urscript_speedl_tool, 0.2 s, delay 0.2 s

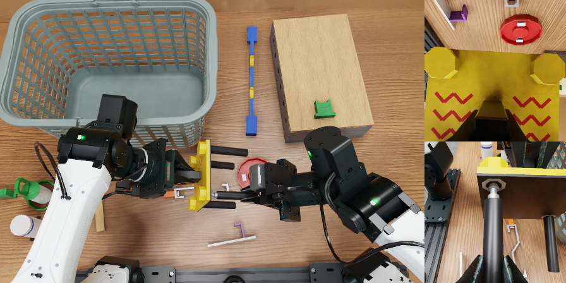R 41 666 133, -86 50 1, 0 -1 100, 14. L -72 685 175, 70 72 -1, -3 5 100, 17. Camera 895, -3 94 34, 100 4 0

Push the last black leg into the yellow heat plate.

speedl(in_tool([0.008, -0.001, 0.012, 0.00, 0.00, 0.01]), a=5) # right
rq_move(255) # right
speedl(in_tool([-0.001, 0.001, 0.001, 0.00, -0.01, 0.02]), a=5) # left
rq_move(255) # left
